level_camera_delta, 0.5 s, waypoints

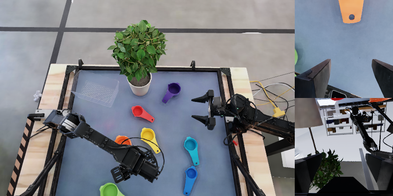R 223 855 354, -99 9 11, -12 -9 -99, 80. L -44 937 91, 3 100 -7, 89 0 45, 50. Camera 1035, 1 90 43, 100 -1 0

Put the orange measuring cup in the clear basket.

L470521558516490509500
